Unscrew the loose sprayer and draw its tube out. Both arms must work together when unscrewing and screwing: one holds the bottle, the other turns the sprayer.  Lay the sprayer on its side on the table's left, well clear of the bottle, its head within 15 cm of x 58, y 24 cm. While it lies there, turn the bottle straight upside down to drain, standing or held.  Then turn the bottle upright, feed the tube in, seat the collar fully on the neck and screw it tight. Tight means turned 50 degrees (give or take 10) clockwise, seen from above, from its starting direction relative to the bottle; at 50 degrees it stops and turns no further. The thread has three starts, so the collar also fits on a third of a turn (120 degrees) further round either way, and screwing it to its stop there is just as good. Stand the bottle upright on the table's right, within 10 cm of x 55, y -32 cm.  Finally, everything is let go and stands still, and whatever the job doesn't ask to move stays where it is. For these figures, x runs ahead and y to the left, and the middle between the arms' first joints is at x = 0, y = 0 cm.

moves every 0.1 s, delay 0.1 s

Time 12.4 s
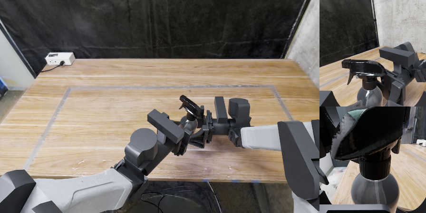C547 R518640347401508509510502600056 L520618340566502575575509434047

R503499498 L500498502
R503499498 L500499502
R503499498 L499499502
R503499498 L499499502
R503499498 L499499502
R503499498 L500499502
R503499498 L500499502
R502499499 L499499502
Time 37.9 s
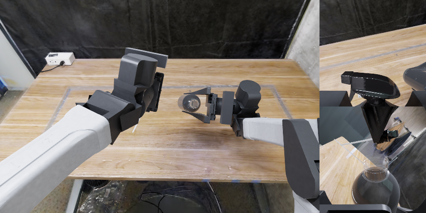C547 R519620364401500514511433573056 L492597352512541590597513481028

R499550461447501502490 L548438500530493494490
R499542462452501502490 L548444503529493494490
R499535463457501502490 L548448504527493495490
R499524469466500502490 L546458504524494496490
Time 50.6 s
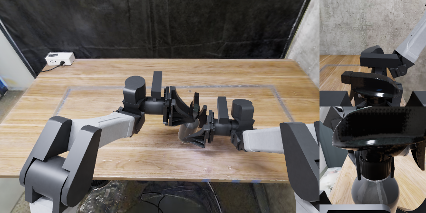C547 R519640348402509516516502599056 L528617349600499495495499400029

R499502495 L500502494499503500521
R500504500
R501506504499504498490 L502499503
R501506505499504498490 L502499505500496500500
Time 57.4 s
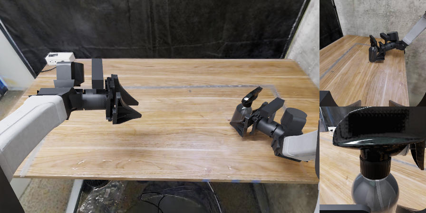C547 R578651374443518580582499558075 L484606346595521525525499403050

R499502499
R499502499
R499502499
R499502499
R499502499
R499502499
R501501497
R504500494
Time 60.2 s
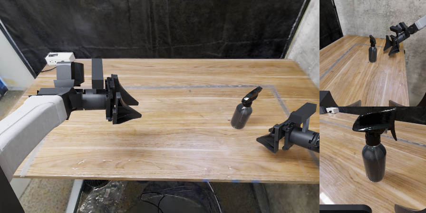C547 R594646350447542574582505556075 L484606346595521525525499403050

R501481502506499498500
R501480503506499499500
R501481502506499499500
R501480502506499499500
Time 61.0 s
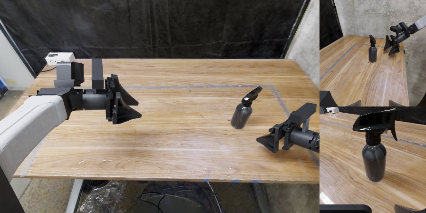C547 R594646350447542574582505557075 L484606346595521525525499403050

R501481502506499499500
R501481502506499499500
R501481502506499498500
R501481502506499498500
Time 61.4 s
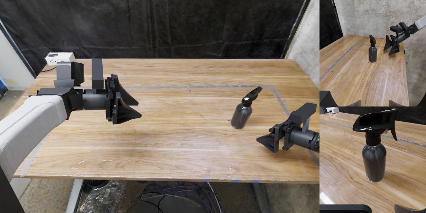C547 R594646350447542574582505557075 L484606346595521525525499403050

R501481503506499498500
R501481502506499499500
R501481502506499499500
R501481503506499498500
done
